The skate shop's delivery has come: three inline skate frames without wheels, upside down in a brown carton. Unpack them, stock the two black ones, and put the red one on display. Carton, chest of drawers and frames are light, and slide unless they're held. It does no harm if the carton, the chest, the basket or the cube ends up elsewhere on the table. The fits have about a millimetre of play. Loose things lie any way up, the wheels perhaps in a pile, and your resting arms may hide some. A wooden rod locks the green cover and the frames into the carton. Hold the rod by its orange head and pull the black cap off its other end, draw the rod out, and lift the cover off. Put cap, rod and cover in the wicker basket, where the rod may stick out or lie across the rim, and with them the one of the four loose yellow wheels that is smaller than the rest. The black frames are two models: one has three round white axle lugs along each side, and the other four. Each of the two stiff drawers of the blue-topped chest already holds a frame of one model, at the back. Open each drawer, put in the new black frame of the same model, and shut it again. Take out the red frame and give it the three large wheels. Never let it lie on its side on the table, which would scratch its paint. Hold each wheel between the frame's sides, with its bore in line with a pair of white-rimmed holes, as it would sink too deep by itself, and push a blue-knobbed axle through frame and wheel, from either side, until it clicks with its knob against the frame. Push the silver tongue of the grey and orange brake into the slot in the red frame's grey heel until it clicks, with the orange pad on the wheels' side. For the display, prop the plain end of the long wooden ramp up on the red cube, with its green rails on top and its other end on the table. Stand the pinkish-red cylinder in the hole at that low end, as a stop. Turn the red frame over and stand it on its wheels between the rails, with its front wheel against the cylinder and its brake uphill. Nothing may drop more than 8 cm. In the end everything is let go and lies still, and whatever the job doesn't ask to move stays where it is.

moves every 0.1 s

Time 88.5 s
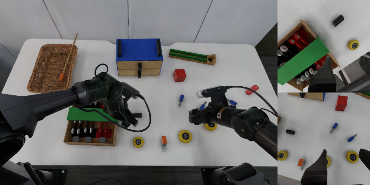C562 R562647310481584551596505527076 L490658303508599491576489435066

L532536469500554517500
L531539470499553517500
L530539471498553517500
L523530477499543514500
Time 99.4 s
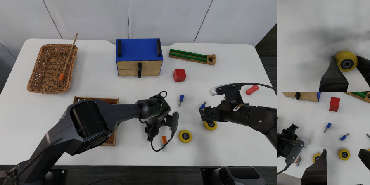C562 R571643311481584551596505527076 L523685304500600498478498402046

L498501499500500501460
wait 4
L499495501
L499489501
L499483501
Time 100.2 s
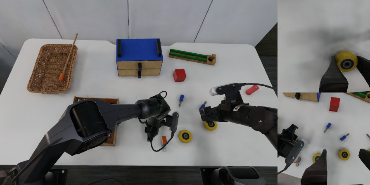C562 R571643311481584551596505527076 L522685304499600498478498402046

L500477501
L492468507501496498490
L483462513501492498490
L468452520502486498490
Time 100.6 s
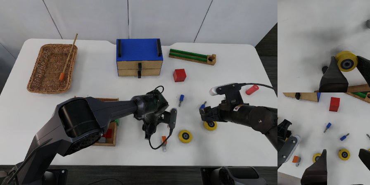C562 R571643311481584551596505527076 L518677305499600498482497402046

L457444524502481498490
L450441527502479499490
L447441528502478499490
L441454530502477499490
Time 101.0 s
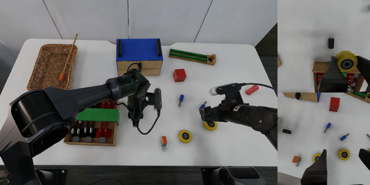C562 R571643311481584551596505527076 L501660314500600499506499400046

L436467531502475499490
L432482534502473499490
L429490535502472499490
L429493537503472499490
